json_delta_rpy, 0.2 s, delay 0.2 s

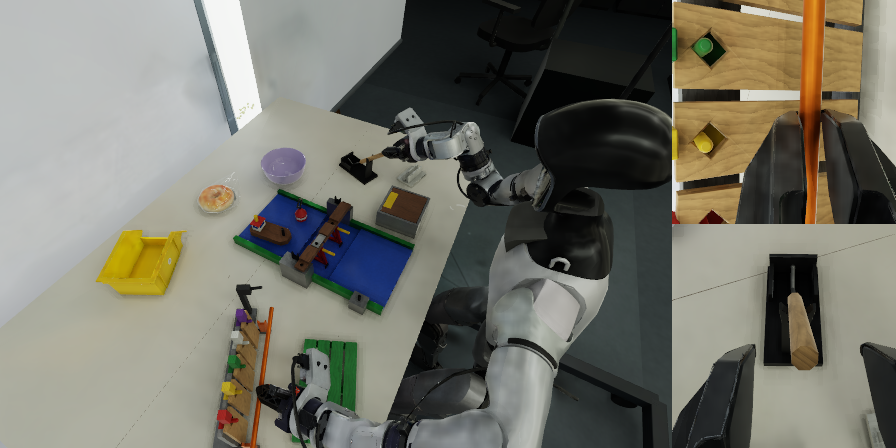R 359 -261 152, 79 -30 -53, -34 -94 1, 42. L 322 361 81, 87 -2 -49, -48 -27 -84, 8. Camera 143 435 701, 31 -56 -77, -88 -48 0

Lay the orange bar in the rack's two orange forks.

{"left": {"position": {"x": -0.3, "y": 0.5, "z": 0.1}, "grip": 0.00}}
